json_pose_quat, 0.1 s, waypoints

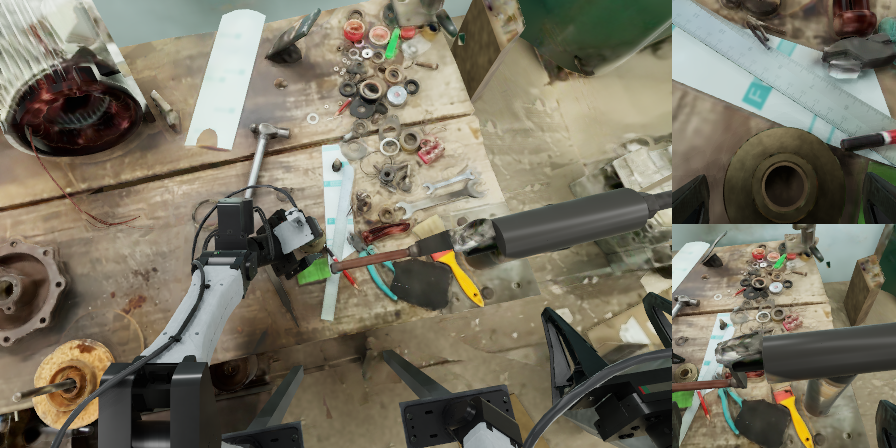R 189 -246 416, 83 0 -55, -2 -100 -3, 98. L 382 32 18, 20 -68 -71, -95 -31 2, 78. Camera 235 -4 757, 22 -4 -97, -16 -99 0
{"right": {"position": [0.189, -0.246, 0.416], "rotation": [0.009, -0.881, 0.018, -0.473], "gripper": 0.098}, "left": {"position": [0.382, 0.032, 0.018], "rotation": [0.232, 0.749, -0.540, 0.304], "gripper": 0.078}}

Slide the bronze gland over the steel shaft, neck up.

{"left": {"position": [0.382, 0.032, 0.011], "rotation": [0.231, 0.746, -0.543, 0.308]}}
